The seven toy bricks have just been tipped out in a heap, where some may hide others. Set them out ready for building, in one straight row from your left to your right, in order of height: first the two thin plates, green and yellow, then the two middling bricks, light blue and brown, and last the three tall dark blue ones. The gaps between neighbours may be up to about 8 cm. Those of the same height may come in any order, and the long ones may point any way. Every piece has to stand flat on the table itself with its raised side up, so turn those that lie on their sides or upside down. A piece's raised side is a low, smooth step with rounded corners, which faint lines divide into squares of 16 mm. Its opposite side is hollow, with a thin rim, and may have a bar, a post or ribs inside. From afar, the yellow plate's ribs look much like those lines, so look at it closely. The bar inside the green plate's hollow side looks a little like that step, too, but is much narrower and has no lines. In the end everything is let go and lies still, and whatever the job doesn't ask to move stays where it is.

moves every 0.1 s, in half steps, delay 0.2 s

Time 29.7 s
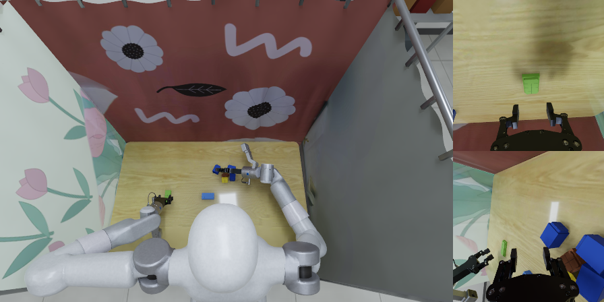C566 R487803356417548527554580526042e580766267 L418808322501585553400500500045e370705245

R520492501535502486500e497514455
R524488502535502486500e498512453
R526486500533502483500e496512453
R529484499533500483500e495510455
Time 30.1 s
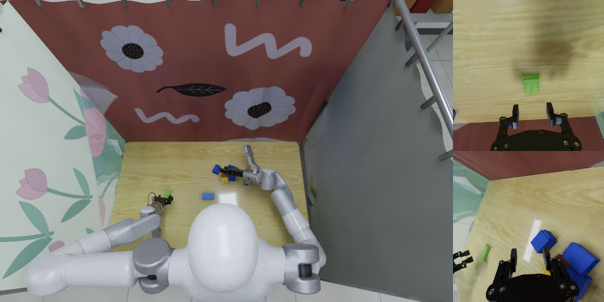C566 R492801357423548541563564544042e580769259 L418808322501585553400500500045e370705245

R529482499533500483500e495508455
R531482497530500481500e497506457
R531482495528500480500e497504459
R531480497527500482500e496504461
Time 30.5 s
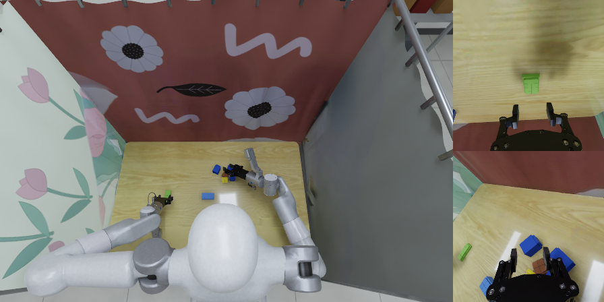C566 R499798358430548552571542557042e579770251 L418808322501585553400500500045e370705245

R531482495525500482500e496502461
R530484493523500482500e498502465
R528484492519500483500e497500467
R526488492517500485500e497500471
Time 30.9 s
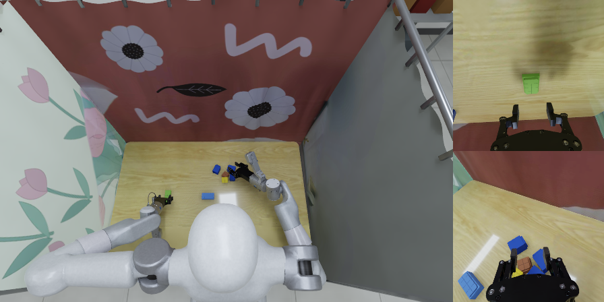C566 R505794358436546562575519563042e579771244 L418808322501585553400500500045e370705245

R523488496514500486500e496500475
R521492495512500488500e497500479
R517490497510500489500e497500483
R513494496505500493500e498500488
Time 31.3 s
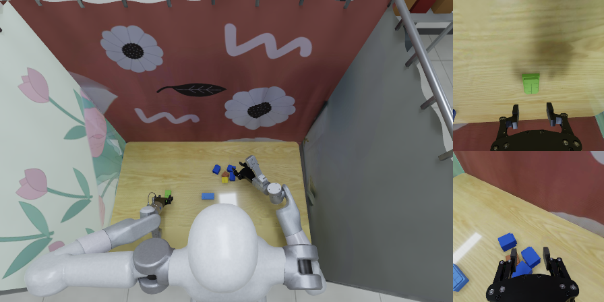C566 R510791357441546566576503565042e579771239 L418808322501585553400500500045e370705245

R507496497e497500491
R504500499e499500496
hold
hold
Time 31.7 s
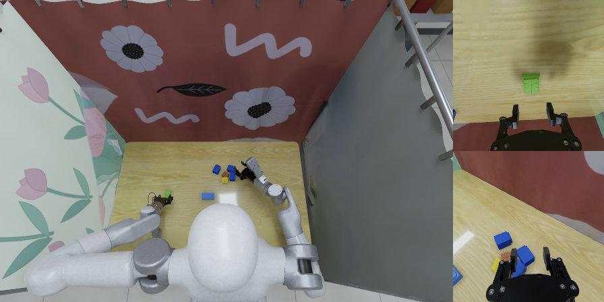C566 R512790356442546567576499565042e579770238 L418808322501585553400500500045e370705245

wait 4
R494504501500492498500 L502500500499494494500
R486506502498482498500 L506498503498488488500
R467514505497472495500 L510494512498476475500
R448518508495466495500 L513492518498466463500
R427524512497476495505 L515488521497460459500
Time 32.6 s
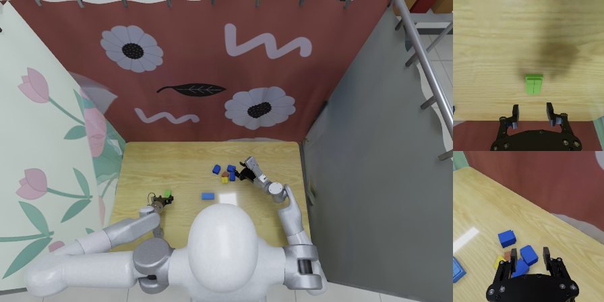C566 R508792356435548559568500574042e580770243 L420807322504586551401511490045e370704245

R414526518501486496505 L513488520497458457500
R407526511501486496500 L514488523497458457500
R417522510504484490500 L513490520495456459500
R446512509507470481500 L517488521490458462500
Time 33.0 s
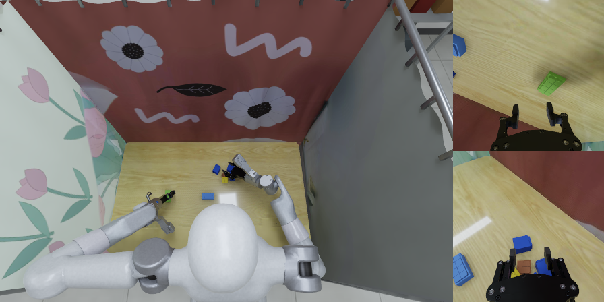C566 R492798357429551549557500582046e578770255 L424805325516584552417540461045e370704244

R467506505509458473500 L517488521484458463500
R494500513512456465500 L520486526477458466500
R498498510514452464500 L520486526471460469500
R500496512514450462500 L522486526468462470500
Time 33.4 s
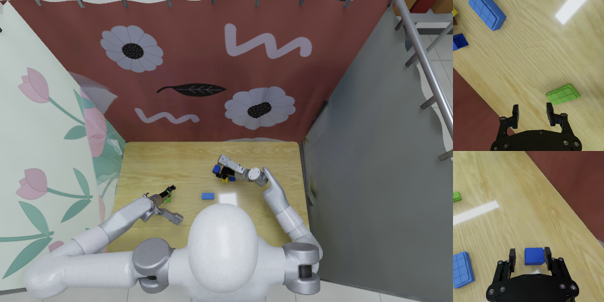C566 R483801357428562532532488594046e577766270 L428803328523585547448552432045e370705246

R502498512513452462500 L520486528468460470500
R500496514514452464500 L520486528466460470500
R498496514514450464500 L520486528466460470500
R496496510512450464500 L520486528468460470500
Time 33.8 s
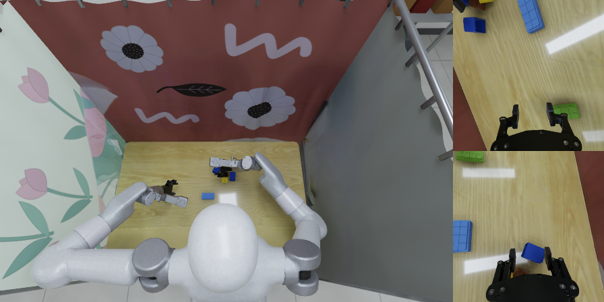C566 R483802357437576515497478598046e578756286 L432801332531589534478541412045e371708251

R494494511512450464500 L520488526466460472500
R492494509512450464500e457420574 L520488524466460472500
R492494509512450465500e452416567 L520488524466460470500
R500494514514450464500 L518490523466460470500
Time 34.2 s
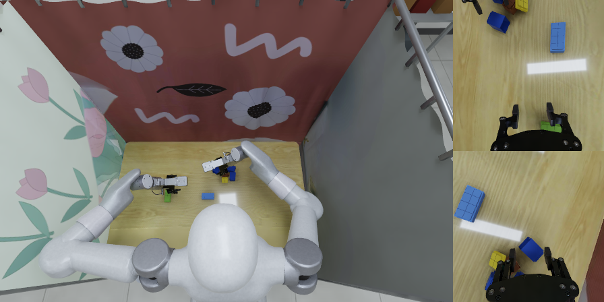C566 R482803356455589501457477587046e571744301 L436798336542588522513518402045e372711258

R496494512512452464500 L518490523466458470500
R493496507512452464500 L521492520465458470500e509530518
R491498507512452465500e424430530 L519494519464460472500e510532516
R495506507509460471500e436440522 L521496518463460469500
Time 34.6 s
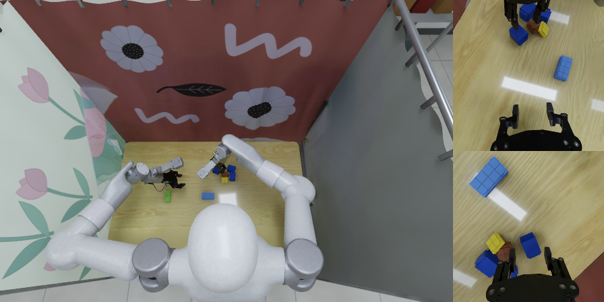C566 R482803357483598497421488561046e558730311 L441795341558580515546483413045e374715263

R498508512510470477500 L521494520465460470500
R499520506506484487500 L519494519465458470500
R500530502503494494500 L519496517465460470500
R504526503e488486502 L517496517464460472500
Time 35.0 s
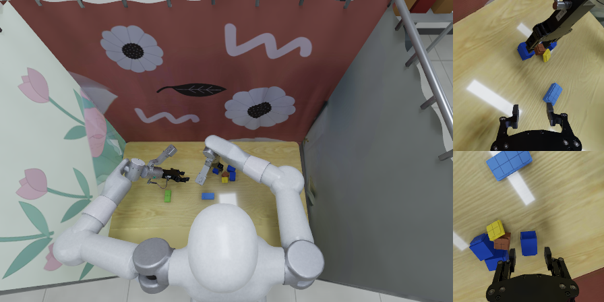C566 R481805358499600500409499542046e547722314 L447792345571568515560450438045e375719266

R504520499e491478505 L519496517462460471500
R507504509 L521496518463466469500
R503500507 L521496518461474469500
L525494520457488466500
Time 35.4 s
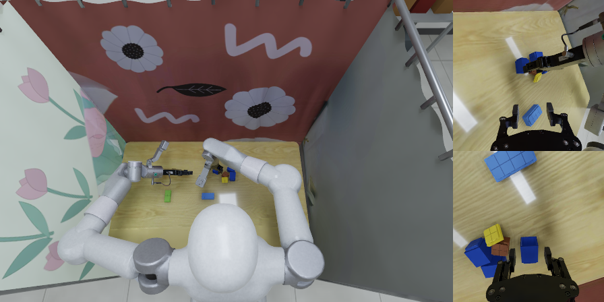C566 R481809358500600500409500541046e545721314 L451789349581555520559424472045e377724268

Re495480503 L529490523458500462500
Re495476505 L530486527460506461500
R507496509 L526488527462510463500
L521494522472508473500
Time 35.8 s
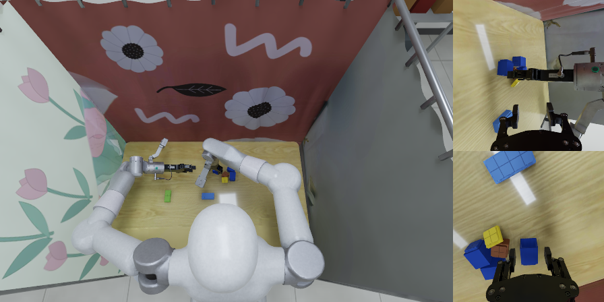C566 R481809358500600500409500541046e545719314 L456786353593536507536407500045e384729277

L513498518480506485500
L503504507491504494500
Re495484503 L502506502
Re496486501 L500506498
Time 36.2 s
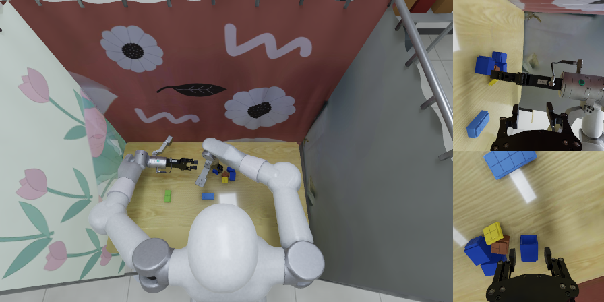C566 R481809358500600500409500541046e544718315 L459785356598522498522403513045e393731289

R502498502 L500504498
hold
hold
hold
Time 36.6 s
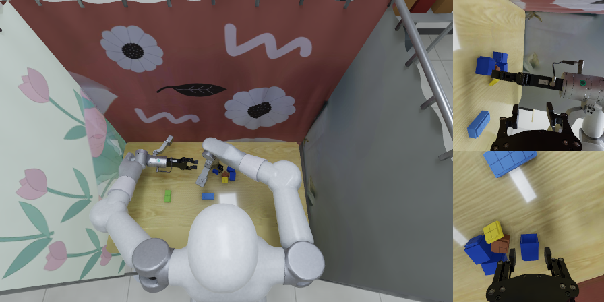C566 R481809358500600501409500541046e544717315 L459785356597522498522403512045e394731290

hold
hold
hold
R500516502
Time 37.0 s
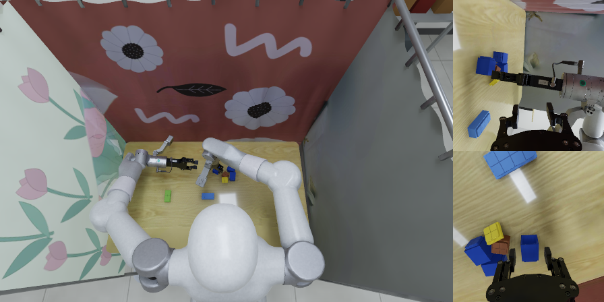C566 R481809358500600500409500541046e544717315 L459785356597522498522403512045e394731290

R500530502
R502544498
R500548498
R501536496
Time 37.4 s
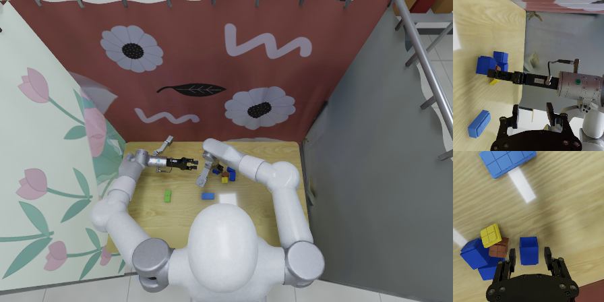C566 R481814359499600501409499541046e542719314 L459785356597522498522403513045e394731290

R501520496
R502508500498500500471
R502504500498500500471
R500502500500500500480
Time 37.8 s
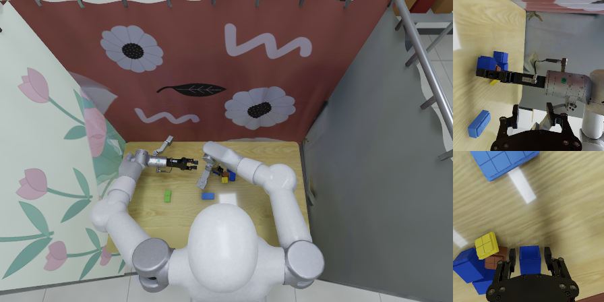C566 R481819358500600500409499541038e541722313 L459785356597522498522403513045e394731290

R498502498500500500487
R500502498500500500487
R500502498500500500487
R500492498
R500484500
R502458502
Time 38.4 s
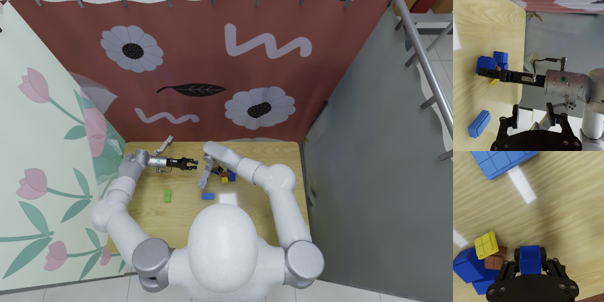C566 R481819358500600500409500541031e541721314 L459785356597522498522403513045e394731290

R501436504
R501436506e514452513
R503446509e509454510
R506470511
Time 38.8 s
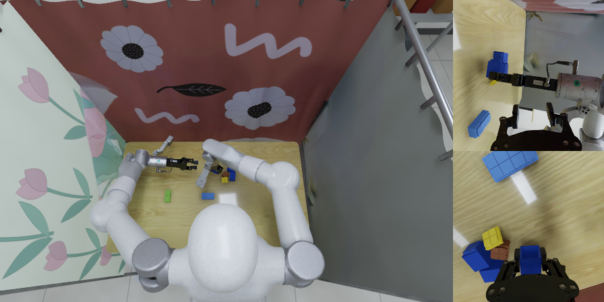C566 R480809357499600499409500542031e543717315 L459785356597522498522403513045e394731290

R505488507
R504498501
R504498503
R504498503
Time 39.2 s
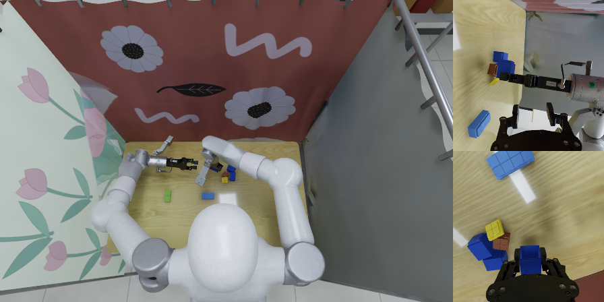C566 R480805358499600500409499541031e544712316 L459785356597522498522403513045e394731290

hold
hold
hold
hold
hold
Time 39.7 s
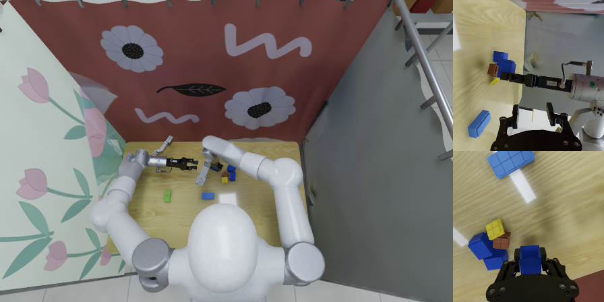C566 R481805358500600500409500541031e545712316 L459785356597522498522403513045e394731290

R500496498500490502490
R498492498499482504490
R496484497501466508490
R495478493502452511490
R497472491502444512490 Le501484508
R497470491502442512490 Le500480510
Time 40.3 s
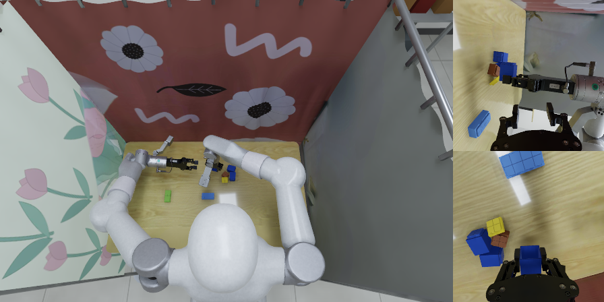C566 R480803357494600499402495519031e547710316 L459785356597522498522403513045e394730291

R499468494502442514490 L510502502
R497470491502440514490 L524502502
R497470491502440514490 L531506499
R494468489502442514490 L529508499
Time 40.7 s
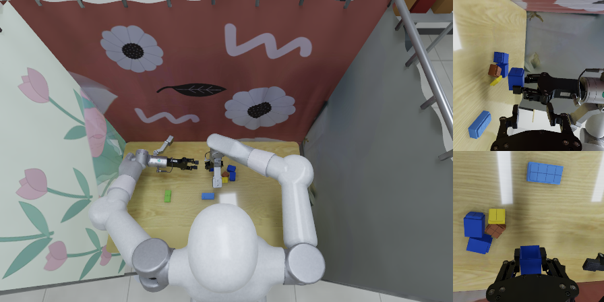C566 R479797355486599496404485476031e552706317 L461786356597523498523403513045e394729292

R496468489500446512490 L518504499
R494472489500448512490 L506502499e500482510
R493480493498462510490 Le500478512
R495488491497476508490
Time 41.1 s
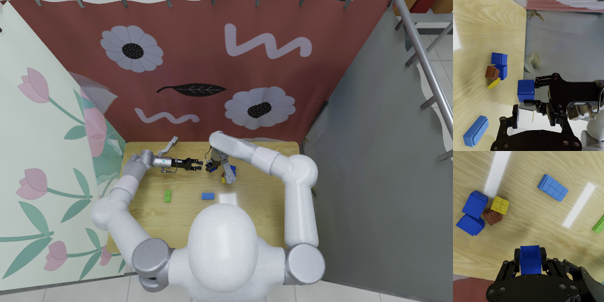C566 R479791353480598490424478438031e554705317 L465787356598522498522403513045e395730292

R504492503502488500490
R500494502
hold
hold
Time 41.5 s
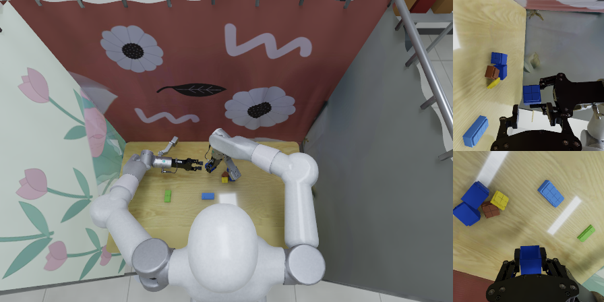C566 R478789352478597486432475432031e554702317 L465787356597523498523403513045e395728293

hold
hold
hold
hold
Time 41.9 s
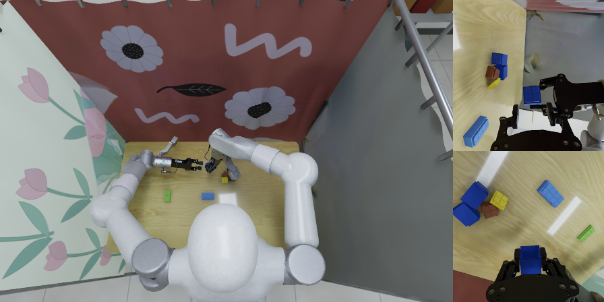C566 R478789351478597486432475431031e554702317 L465787356597523498523403513045e395728293

hold
L510502500
L520504501502502502500
L537508498
L547508500
L545510495
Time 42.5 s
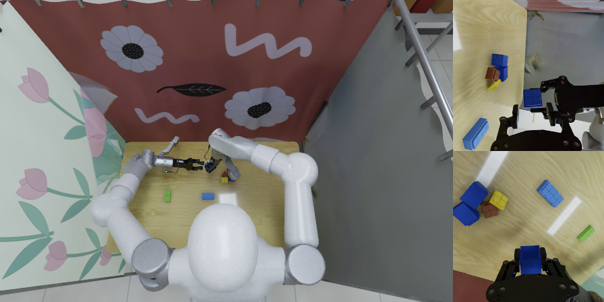C566 R478789352478597486432475431031e554702317 L467787356597524498524404512045e396728294

L539510494e510494512
L525508496e506488511
L511506496
L504502499502500502473
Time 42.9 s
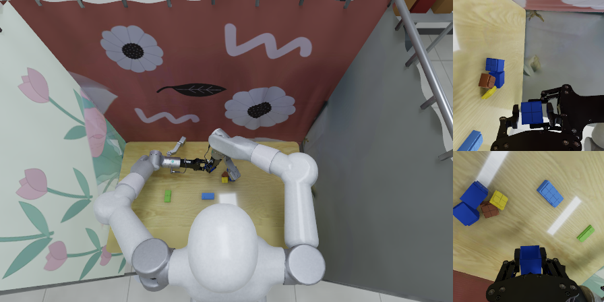C566 R478789352478597486432475431031e554702317 L476789356597523498523403512045e398728295

L502500498502500502473
L498500498500500500481
L500498500500500500487
L500498500500500500487
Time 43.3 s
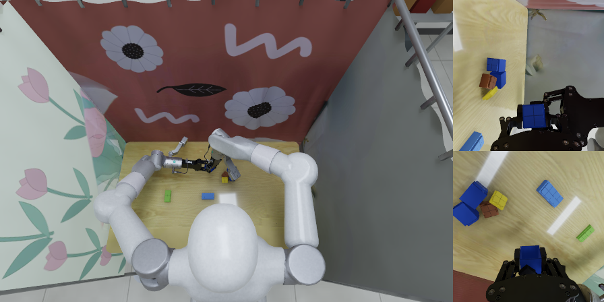C566 R478789351478597486432475431031e553702317 L477790356597524498524404511032e398727296

L500500500500500500487
hold
hold
hold
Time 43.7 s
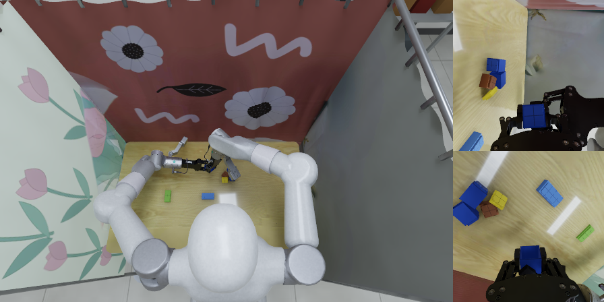C566 R478789351478597486432475431031e553702317 L477790356597524498524404511032e398727296

hold
R502502500500500500514
R502502500500500500512
R502500500500500500509
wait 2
